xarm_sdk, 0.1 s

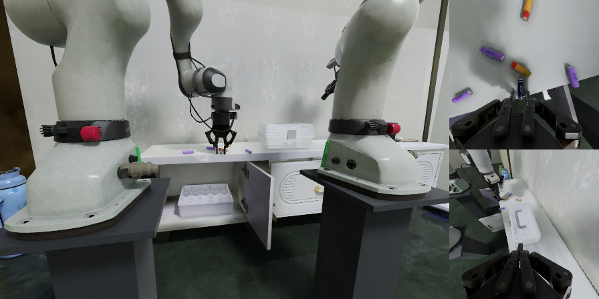R 427 -552 588, 19 59 -79, 95 -31 0, 0. L 360 -10 342, 0 0 -100, -29 -96 0, 30. Camera -405 121 498, 96 -19 -19, -19 -98 0
right.set_servo_cartesian([427.4, -551.8, 588.1, 179.8, -38.2, 72.1])
right.set_gripper_position(1)
left.set_servo_cartesian([360.0, -10.1, 342.0, 180.0, 0.2, -16.7])
left.set_gripper_position(290)

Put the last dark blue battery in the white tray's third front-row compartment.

right.set_servo_cartesian([427.4, -551.9, 588.1, 179.8, -38.2, 72.1])
right.set_gripper_position(0)
left.set_servo_cartesian([360.3, -10.3, 342.0, 180.0, 0.2, -16.7])
left.set_gripper_position(264)
